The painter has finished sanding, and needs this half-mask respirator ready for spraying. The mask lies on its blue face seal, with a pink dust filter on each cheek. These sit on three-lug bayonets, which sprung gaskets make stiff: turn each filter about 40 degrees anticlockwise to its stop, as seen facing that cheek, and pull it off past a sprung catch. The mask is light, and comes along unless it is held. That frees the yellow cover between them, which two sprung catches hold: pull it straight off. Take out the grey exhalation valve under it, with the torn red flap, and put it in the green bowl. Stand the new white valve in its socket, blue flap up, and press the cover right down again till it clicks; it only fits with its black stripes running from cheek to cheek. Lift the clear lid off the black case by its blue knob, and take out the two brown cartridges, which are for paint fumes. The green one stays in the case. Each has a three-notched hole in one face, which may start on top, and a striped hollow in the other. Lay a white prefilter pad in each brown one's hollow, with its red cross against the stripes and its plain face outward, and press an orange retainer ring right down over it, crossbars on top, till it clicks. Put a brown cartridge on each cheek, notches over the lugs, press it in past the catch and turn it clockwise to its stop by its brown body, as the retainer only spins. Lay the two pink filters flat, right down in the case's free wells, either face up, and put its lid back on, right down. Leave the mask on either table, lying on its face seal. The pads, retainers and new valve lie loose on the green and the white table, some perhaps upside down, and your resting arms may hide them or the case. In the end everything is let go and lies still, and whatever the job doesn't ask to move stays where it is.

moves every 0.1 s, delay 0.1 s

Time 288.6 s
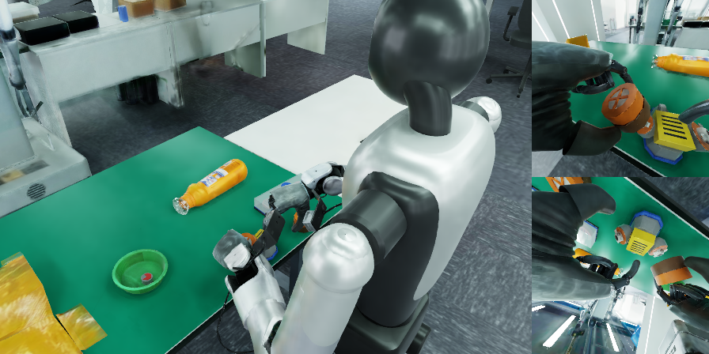C535 R516693466470593476408466481083e608667488 L493694450527583548584504447058e513669351

L502500501
L502500501
hold
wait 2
R500504500500500500482 L502502502501501500500
R500507499500500500482 L503504503
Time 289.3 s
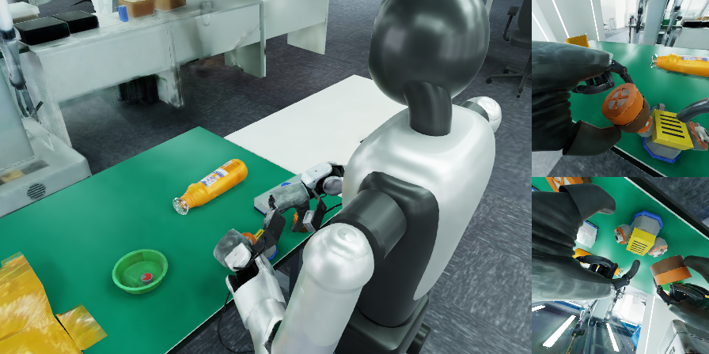C535 R516693466470592476408466481078e608667488 L494694450528583549584504446058e514669351

R500509499500501500493 L502505503
R501508499 L502503504
R501508499e500498505 L502503504501500499500
R500507499e499497507 L501502503
R501507503
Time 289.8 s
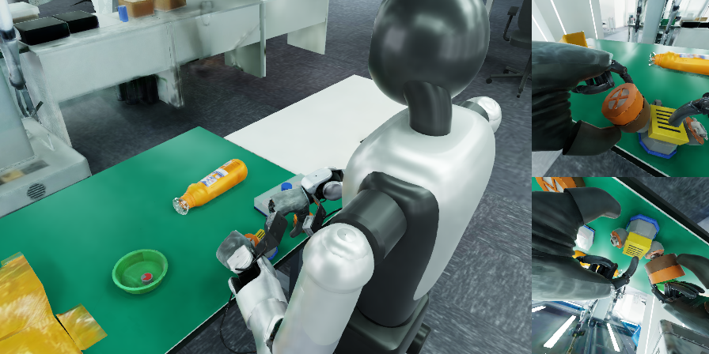C535 R516697465470592476408465482068e608667488 L495697452529582549584503446058e514669352

R501506502
R501506502
R501506501
R501506501
R500505500
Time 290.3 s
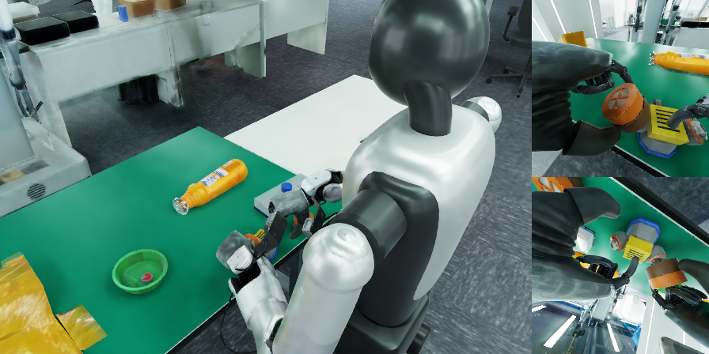C535 R516699465470592477408465482068e608666489 L495697452529582549584503446058e514669352

R501505500e499497506
R502505500e500497507
R502506504
R502505502
R502505502
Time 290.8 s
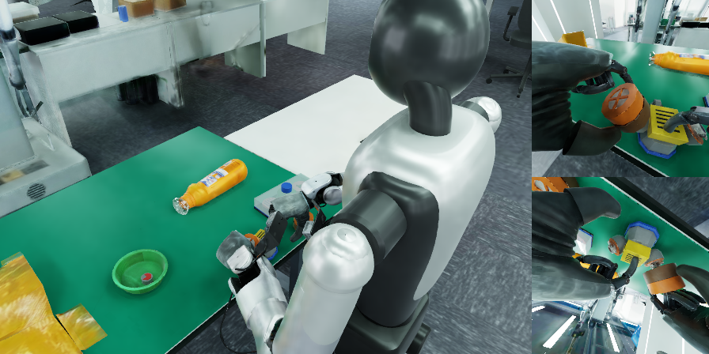C535 R516701465470592476408465482068e608666490 L495697452529582550584503446058e514669352

R502505502
R502504501
R502504501
R502504501
R502504501
R502504501
R502503501
R502503501
R502503501
R502503501
R502503501
R502503501
R502503501
R502503501 L501503503
R502503501 L502505504
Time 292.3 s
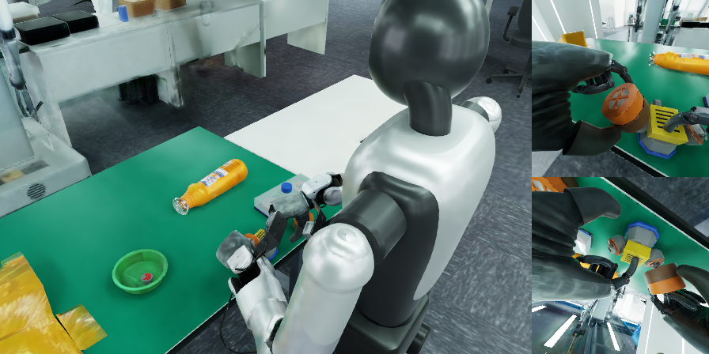C535 R516701465469592476408464482068e608666490 L495697452529582550584503446058e514669353

R502503501 L503505504
R502503501 L503504504
R502503501 L502503503
R502503501 L502504502
R502503501 L503504501
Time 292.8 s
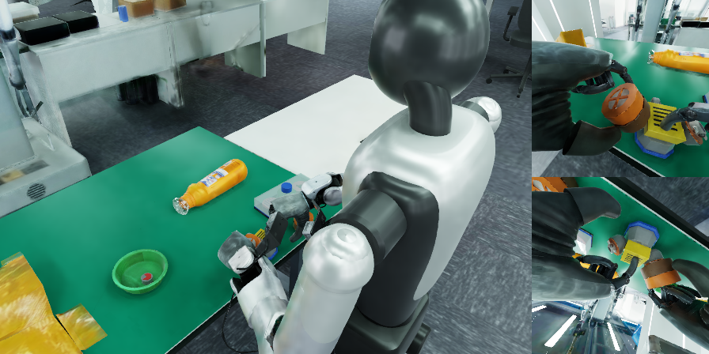C535 R516701465469592476408464482068e608666490 L496699454529582550584503446058e515669354

R502503501 L503505501
R502503501 L503504501
R502503501 L503503500
R502503501 L502502500
R502503501 L502502500
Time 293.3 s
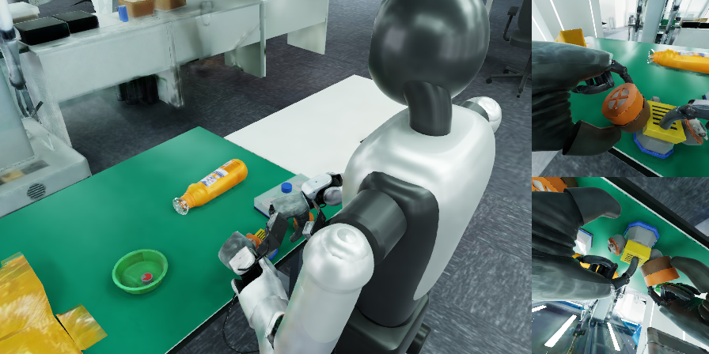C535 R516701465469592476408464482068e608666490 L496699454528582550584504446058e514669355

R502503501 L502502500
R502503501 L503502499
R502503501 L503502499
R502503501 L502502500
R502503501 L502502500
R502503501 L502502499
R502503501 L502502499
R502503501 L502502500
R502503501 L502502500
R502503501 L502502499
R502503501 L502502499501507503500
R502503501 L502502499503512506500
R502503501 L501503498504513507500
R502503501 L501503498504513507500
R502503501 L501503499504513507500
R502503501 L500503499504514508500
